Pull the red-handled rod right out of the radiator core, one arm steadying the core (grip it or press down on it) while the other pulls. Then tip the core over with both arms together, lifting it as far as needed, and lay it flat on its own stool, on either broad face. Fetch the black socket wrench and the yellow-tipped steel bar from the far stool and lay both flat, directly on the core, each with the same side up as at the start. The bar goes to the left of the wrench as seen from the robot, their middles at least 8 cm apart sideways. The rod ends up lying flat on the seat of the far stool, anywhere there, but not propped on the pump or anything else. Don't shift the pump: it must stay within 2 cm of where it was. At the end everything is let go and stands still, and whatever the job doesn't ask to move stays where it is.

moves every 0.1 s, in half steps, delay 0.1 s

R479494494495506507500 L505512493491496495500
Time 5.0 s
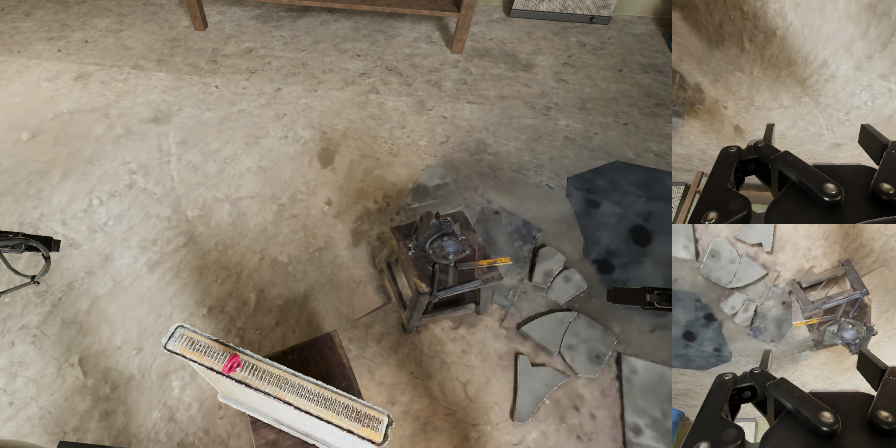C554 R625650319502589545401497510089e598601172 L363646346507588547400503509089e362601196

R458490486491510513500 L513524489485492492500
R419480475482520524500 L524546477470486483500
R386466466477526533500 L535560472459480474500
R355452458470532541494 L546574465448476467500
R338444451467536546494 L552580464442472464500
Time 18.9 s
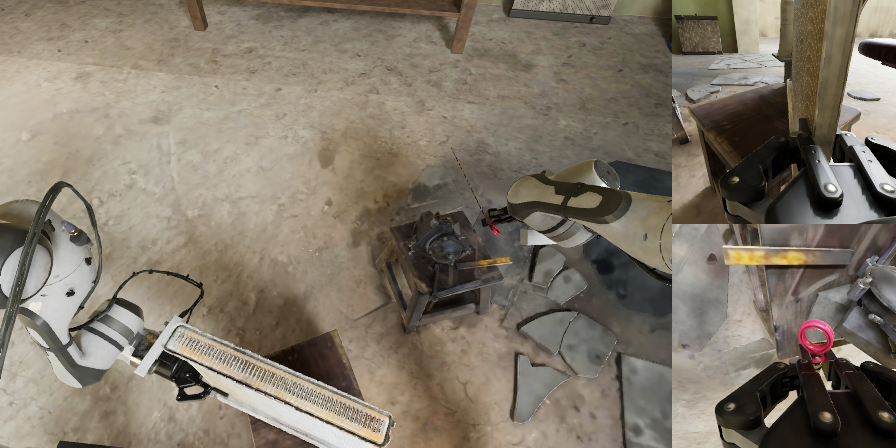C554 R605715406470590531405475480018e621597286 L439729300591517462462499408023e381598312

R496516482496494496490
R498510486
R501504490
R501500494
R502496496
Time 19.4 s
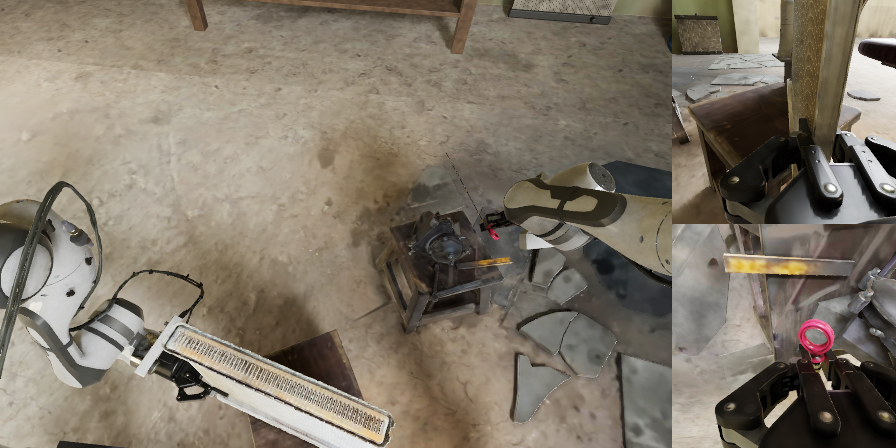C554 R604718404470591528406476477018e620598286 L439729300591517462462499408023e381599312

R502496496
R500496496
R500496498
R500494498
R500494498
R500494500
R500496500
hold
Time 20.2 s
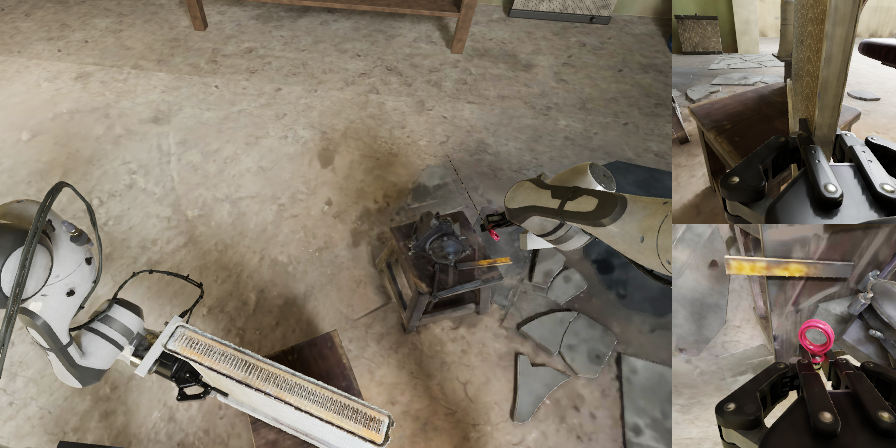C554 R604718404470591528406476477018e620598286 L439729300591517462462499408023e381599312

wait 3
R502522500
R504544500500498502490
R504572502
R507596505500494502490
R507596511
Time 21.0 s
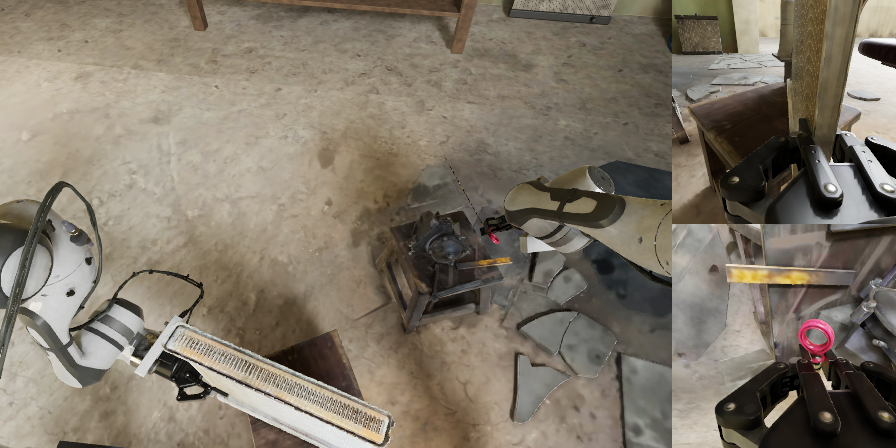C554 R605723401470592525406475476018e621599288 L439729300591517462462499408023e381599312

R508588519506496501490
R505570526508498501490
R503554530508500501490
R503540530508500501490
R503532530506502501490
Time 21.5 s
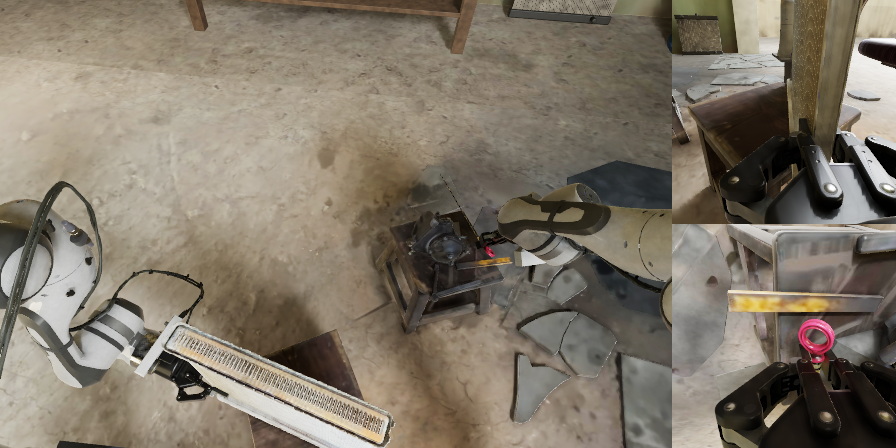C554 R605735400469592524407475475018e623605292 L439729300591517462462499408023e381599312

R503526530506502501490
R503524530508502501490
R503520528508502501490
R503518526508500501490
R501516526506500501524
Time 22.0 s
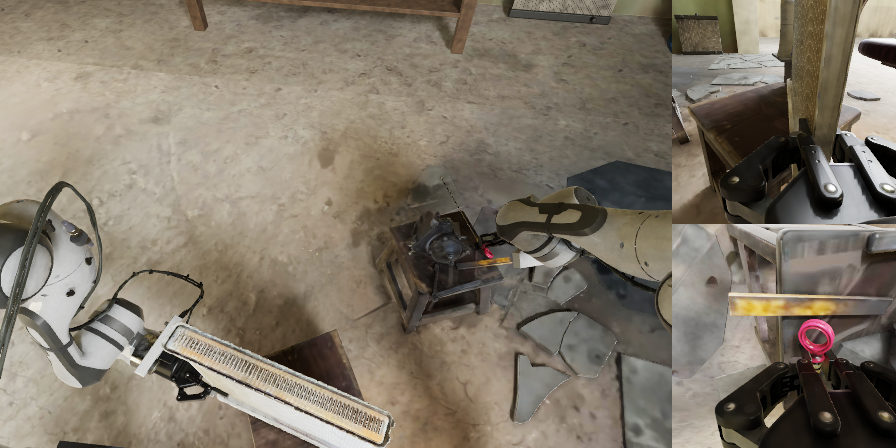C554 R605737400469592524406475475018e624606294 L439729301591517462462499408023e381599312

R501514526506502501524
R501512526506502501524
R500512522506500501515
R498510514504500502506
R497506508
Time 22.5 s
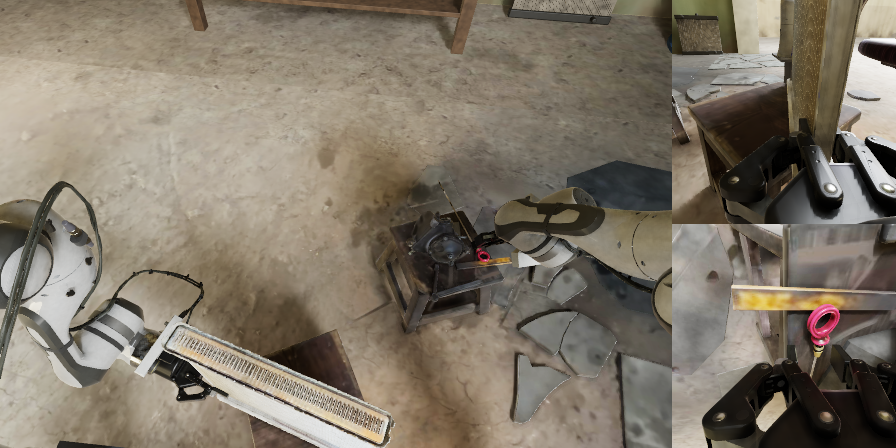C554 R606738403469591526406476474042e624608295 L439729301591517462462499408023e381599312

hold
hold
hold
R502498496
hold
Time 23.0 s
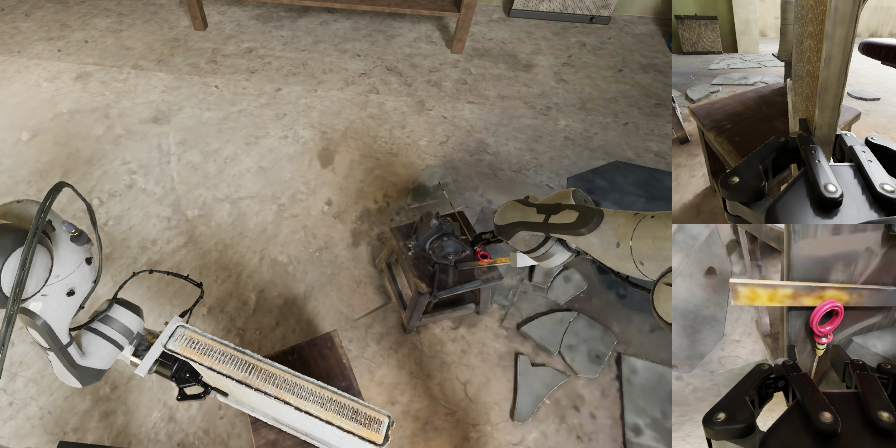C554 R606739404469591527407475474042e625608295 L439729301591517462462499408023e381599312

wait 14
R507476493
R515456486
R515424472500498498500
R511400455
R478386428496490496500
R445380405495484494500
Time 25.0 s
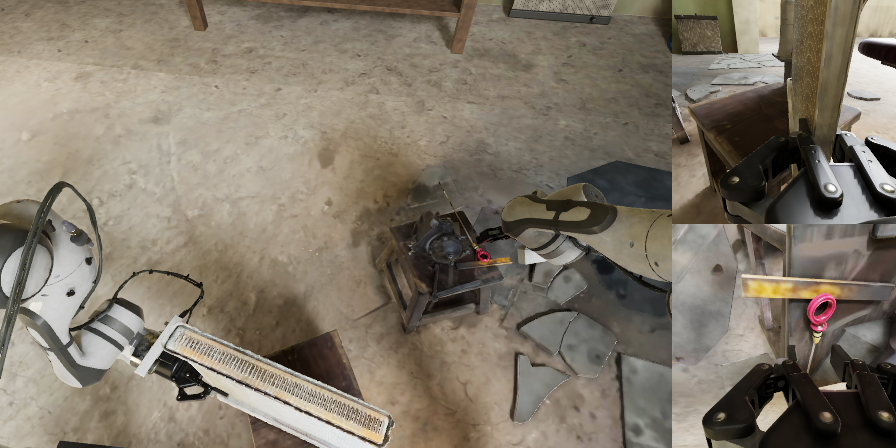C554 R608728401470591528407477473042e623601289 L439729301591517462462499408023e381599312

R417380386495480492508
R402384376495478492508
R399384370495478492509
R404386372495478490500
R406384373497480490506
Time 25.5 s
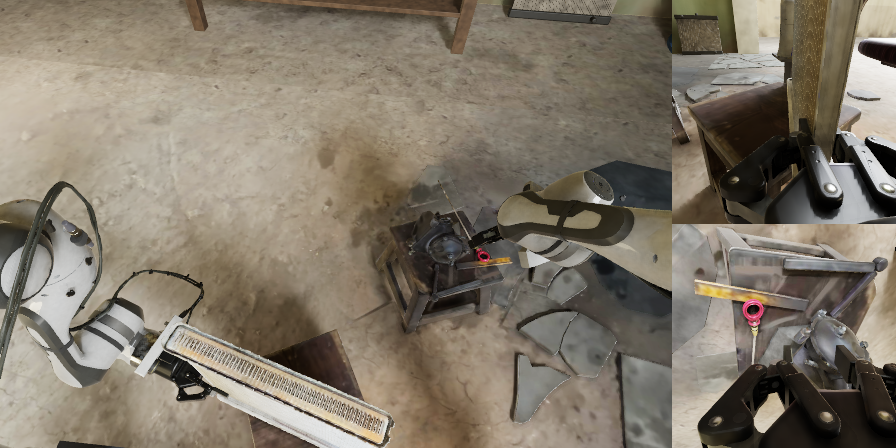C554 R590708383470593522411481459053e613586270 L439729301591517462462499408023e381599312

R406382377497480490500
R404382380499480492508
R403380382499478492500
R401380382501478492507
R399378384501478492500
